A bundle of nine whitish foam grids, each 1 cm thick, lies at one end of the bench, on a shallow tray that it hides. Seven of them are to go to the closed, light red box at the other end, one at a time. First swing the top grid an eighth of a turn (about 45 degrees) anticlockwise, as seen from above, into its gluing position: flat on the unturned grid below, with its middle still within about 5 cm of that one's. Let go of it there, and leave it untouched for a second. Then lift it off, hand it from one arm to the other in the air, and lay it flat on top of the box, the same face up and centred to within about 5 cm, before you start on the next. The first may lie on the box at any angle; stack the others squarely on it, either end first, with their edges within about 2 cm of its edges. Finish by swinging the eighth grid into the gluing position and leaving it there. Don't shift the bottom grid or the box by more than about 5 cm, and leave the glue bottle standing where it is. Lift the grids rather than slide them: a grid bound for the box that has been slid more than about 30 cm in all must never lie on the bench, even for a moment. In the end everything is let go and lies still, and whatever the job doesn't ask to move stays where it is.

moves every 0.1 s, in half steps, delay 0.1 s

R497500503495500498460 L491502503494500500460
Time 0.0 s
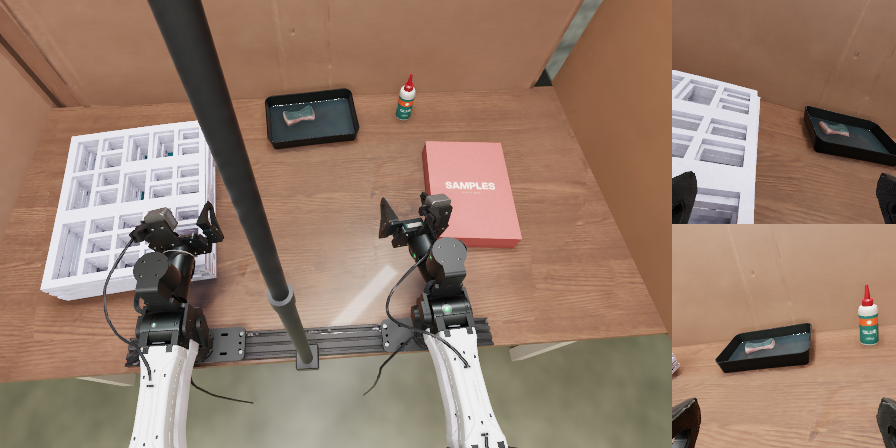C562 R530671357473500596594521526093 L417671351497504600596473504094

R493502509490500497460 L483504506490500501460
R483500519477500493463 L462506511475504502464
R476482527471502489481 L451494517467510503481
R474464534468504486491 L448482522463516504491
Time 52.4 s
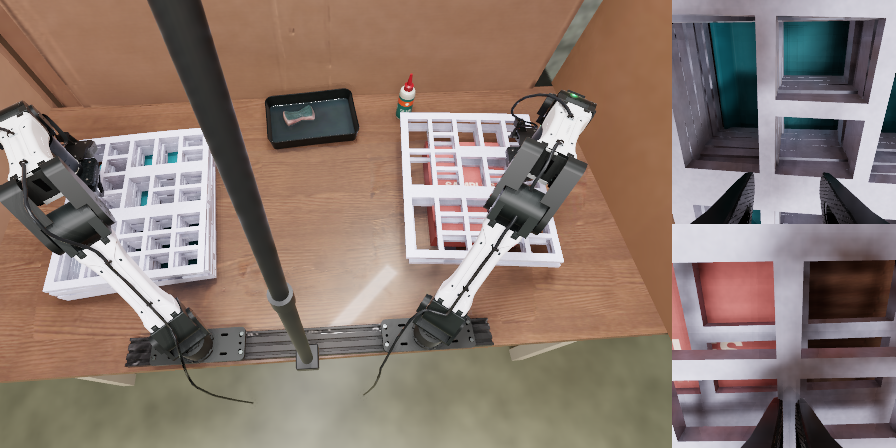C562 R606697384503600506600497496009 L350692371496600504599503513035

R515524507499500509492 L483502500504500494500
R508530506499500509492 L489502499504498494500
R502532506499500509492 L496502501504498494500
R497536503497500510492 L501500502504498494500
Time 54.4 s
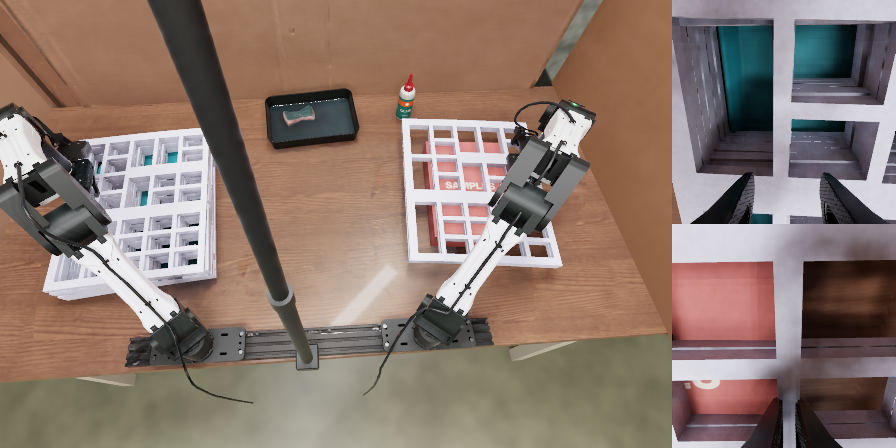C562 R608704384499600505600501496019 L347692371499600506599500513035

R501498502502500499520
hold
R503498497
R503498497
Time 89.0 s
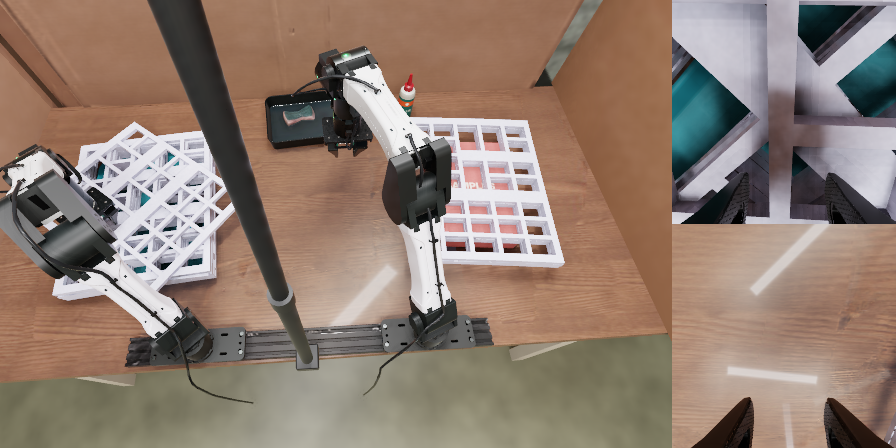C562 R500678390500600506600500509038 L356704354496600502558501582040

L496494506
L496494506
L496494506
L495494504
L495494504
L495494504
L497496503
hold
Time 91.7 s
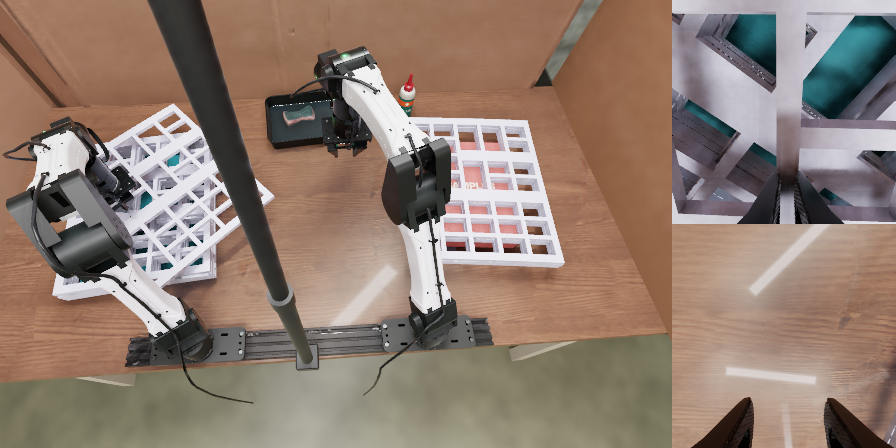C562 R500678390500600506600499509038 L374695364495600505573501569009

L589482505499518498493
L589480505499518498493
L588480503500518500493
L588480503500518500493
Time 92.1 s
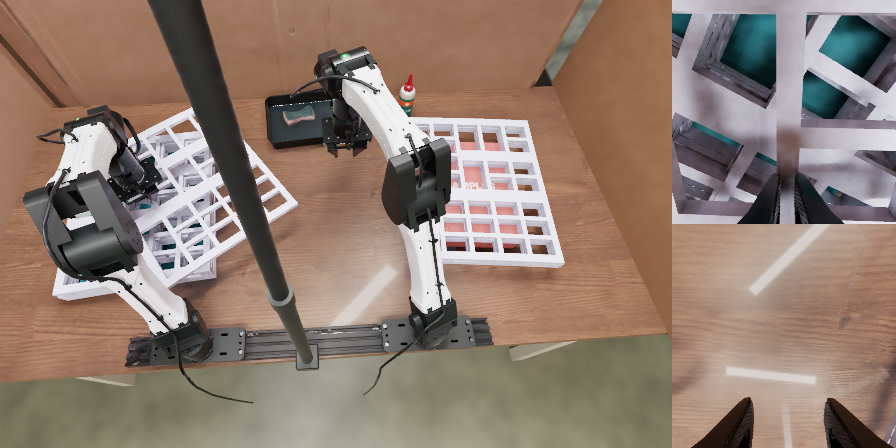C562 R500678390500600506600499509038 L387693368496600505580500560009

L586478504500518500493
L582478505500516500493
L580476511500516500493
L578470518504516501493
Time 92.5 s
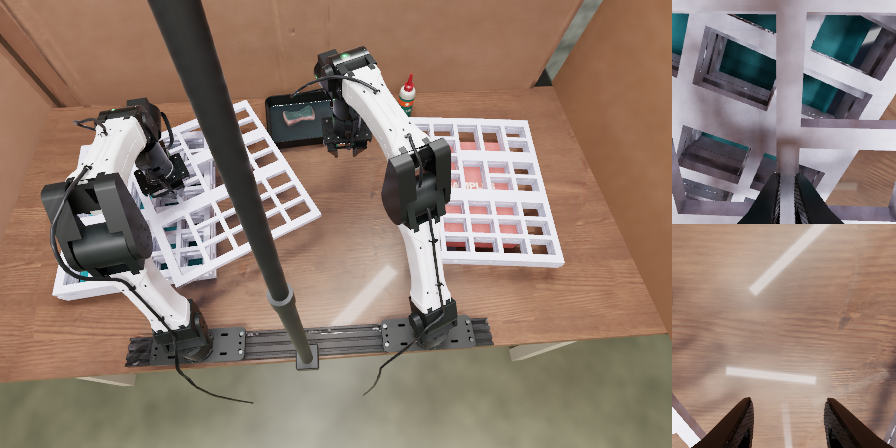C562 R500678390500600506600499509038 L404691371497600503588501548009

L577470522504518501493
L579476521503518501493
L577482522500518500493
L577490520498518501493
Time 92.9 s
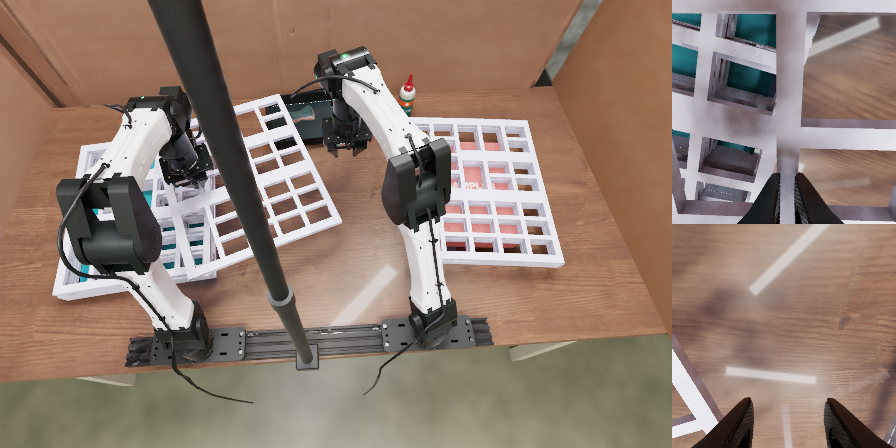C562 R500678390500600506600499509039 L418687376497600506593500536009

L576494518498518501493
L577494520500518500493
L577494520500518500493
L574496519498518501493
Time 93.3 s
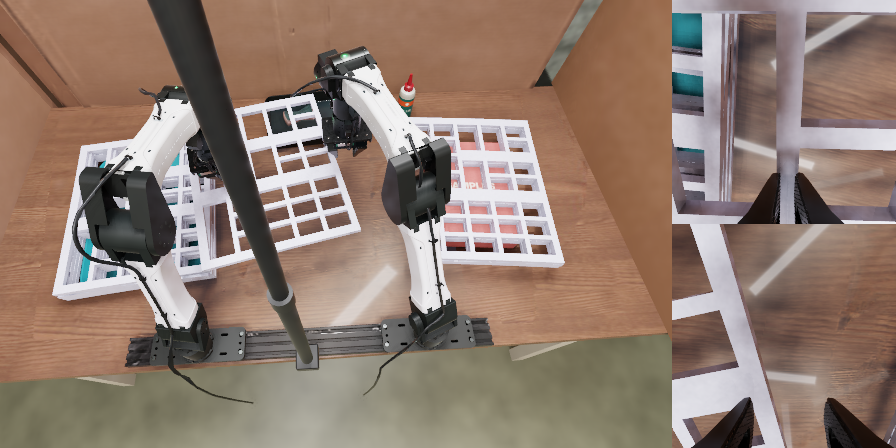C562 R500678390500600506600499509039 L430686380498600506597500526009

L569498516498516501493
L551500512498510501493
L539500510498508501493
L532498508498508501493
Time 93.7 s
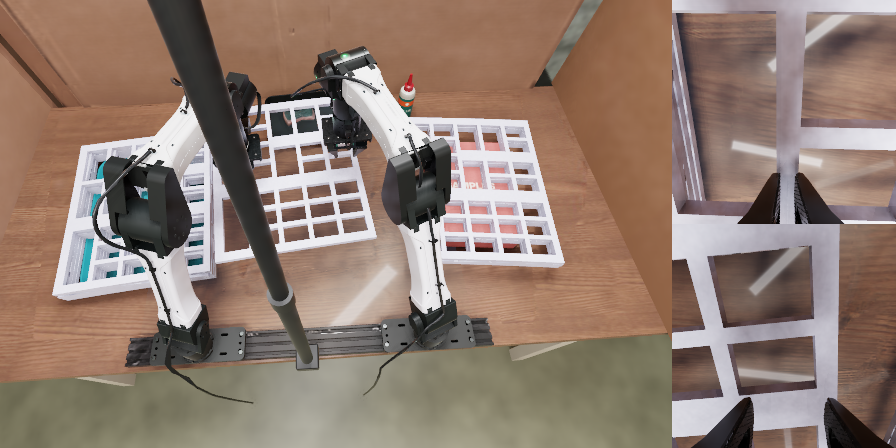C562 R500678390500600506600499509039 L441686384499600506599500516009

L530498507498508501493
L527498504498506501493
L522500501500506500493
L519500500
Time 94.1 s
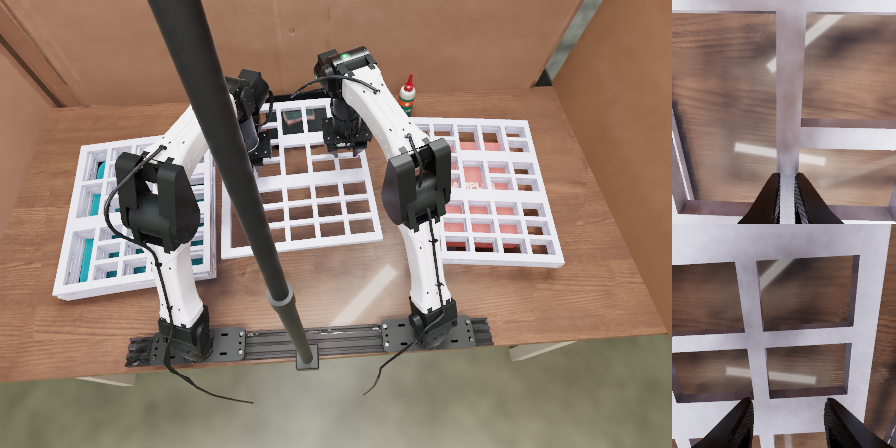C562 R500678390500600506600499509039 L447686385499600506599500511009

L512500498
L511500501498502501493
L513500502498504501493
L516498503
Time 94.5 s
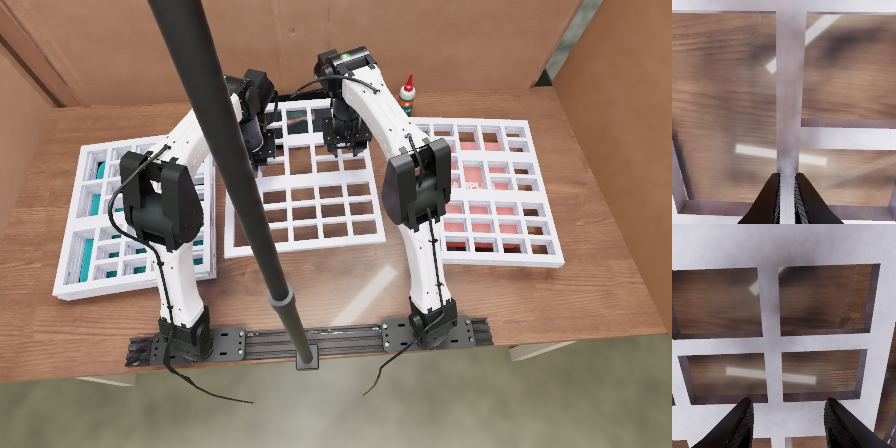C562 R500678390500600506600499509039 L449686386499600507600500510009

L512500498
L508500497
L502500495
L501498496
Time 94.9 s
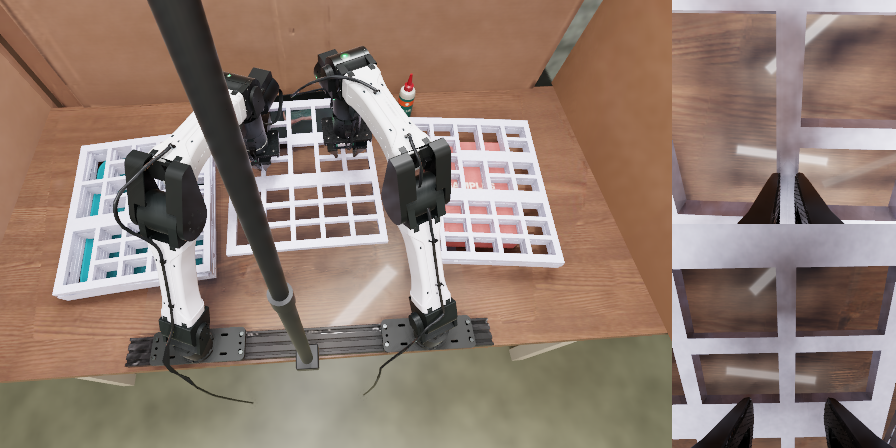C562 R500678390500600506600499509039 L451686387500600507600500508009

L501498496
L501500496
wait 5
R502512499
R503524497
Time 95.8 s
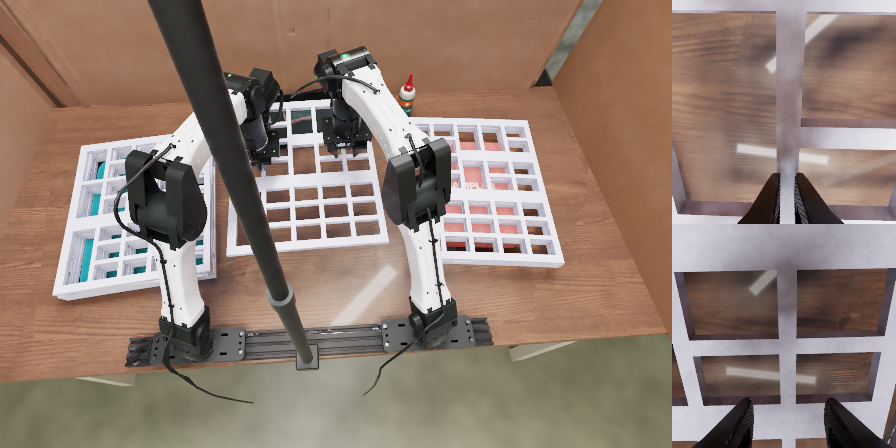C562 R501679390501600505600499509039 L451686386499600506600500509009

R503528497
R502520499
R501514502
R501512504
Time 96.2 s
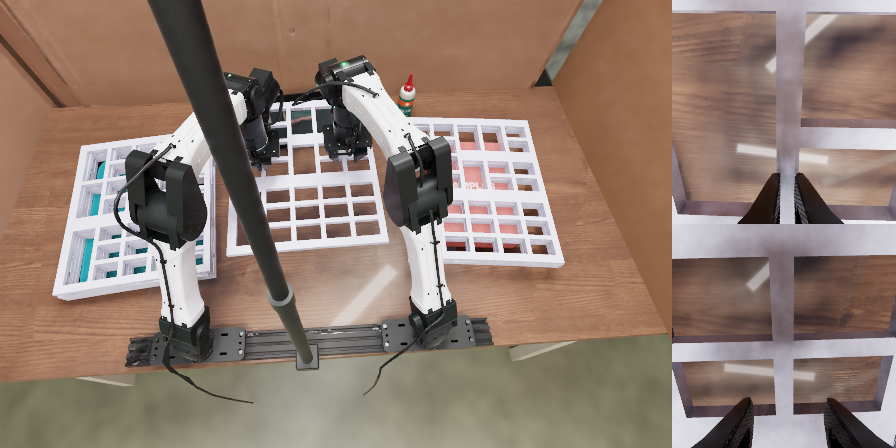C562 R501683389501600504600499509039 L451686386499600506600500509009

R501514504
R501516504
R501516504
R499512504
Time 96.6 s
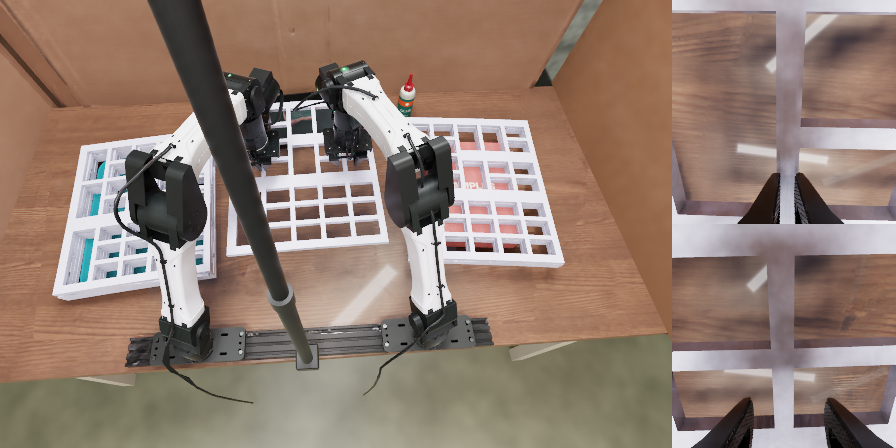C562 R501686389501600504600499509039 L451686386499600506600500509009

R499506504
R499500504
R499500504
R499500504
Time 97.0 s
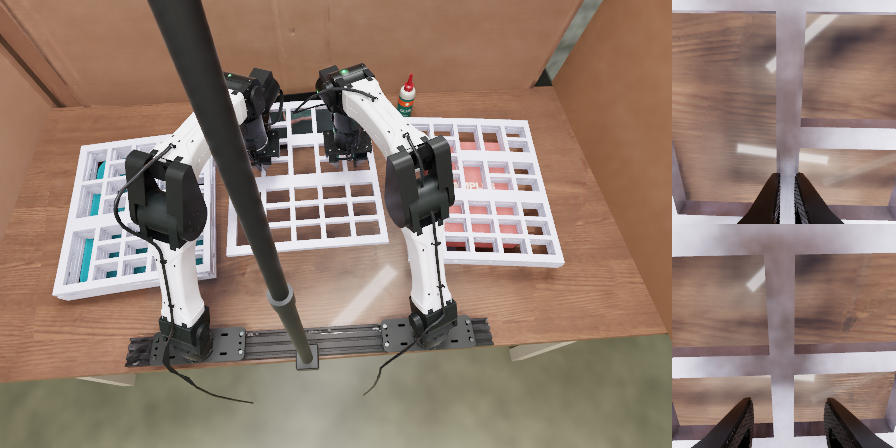C562 R501687389501600504600499509039 L451686386499600506600500509009

hold
hold
hold
R503500501500500500462
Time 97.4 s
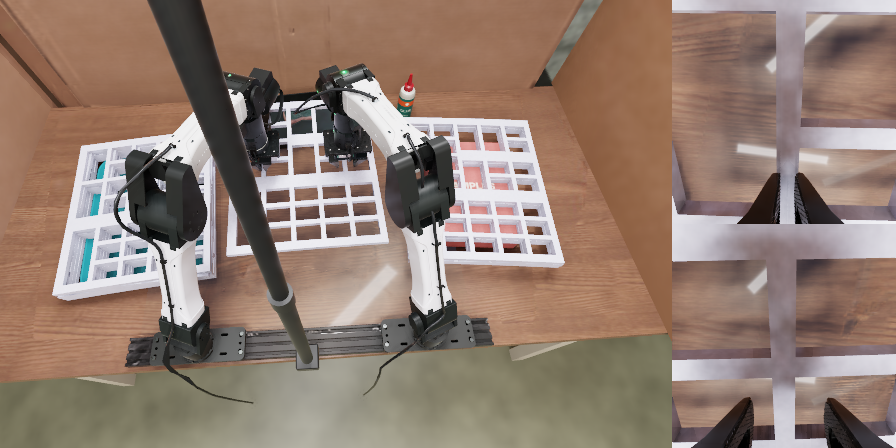C562 R501687389501600505600499509039 L451686386499600506600500509009

R503500501500500500462
R503500501500500500487
R504500501500500500492
R504500501500500500492
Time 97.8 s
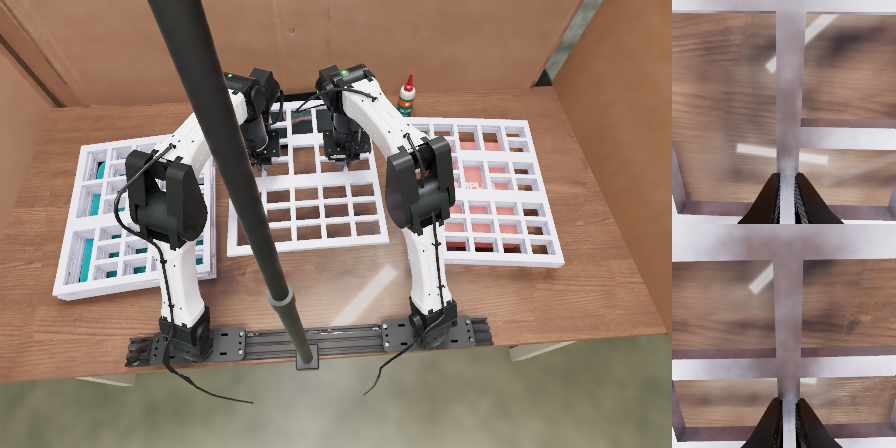C562 R501687389500600505600500509009 L451686386499600506600500509009

R503500501500500500492
hold
hold
L498500501501502502527
L498500501501502502527
L500500500500502500518
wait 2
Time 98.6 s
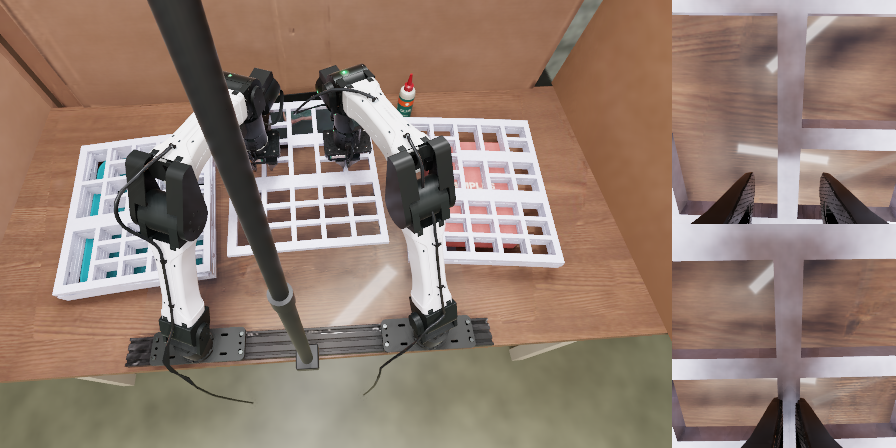C562 R501687389500600505600500509009 L451686386499600506600500508035

hold
L500484500
L500468500
L502452506
L503448509
R511500501 L494462508
